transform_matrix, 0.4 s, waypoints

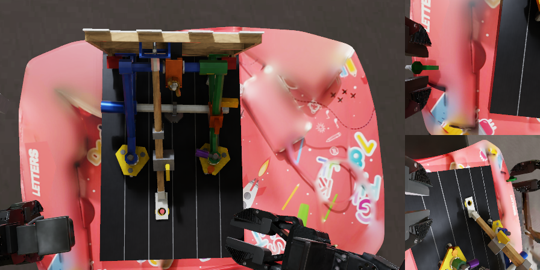R 236 -113 74, 20 72 -67, 97 -26 0, 22. L 247 241 31, 3 -12 -99, -99 -12 -1, 28. Camera 301 7 858, 14 -8 -99, -1 -100 8
right matrix: 0.173 0.965 0.197 0.236 0.644 -0.262 0.719 -0.113 0.745 0.003 -0.667 0.074; gripper: 0.022
left matrix: 0.116 -0.993 0.026 0.247 -0.985 -0.118 -0.123 0.241 0.125 -0.011 -0.992 0.031; gripper: 0.028

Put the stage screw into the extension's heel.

right matrix: 0.173 0.965 0.197 0.236 0.644 -0.262 0.719 -0.113 0.745 0.002 -0.667 0.074
left matrix: 0.117 -0.993 0.017 0.245 -0.985 -0.118 -0.123 0.240 0.124 -0.003 -0.992 0.021; gripper: 0.000
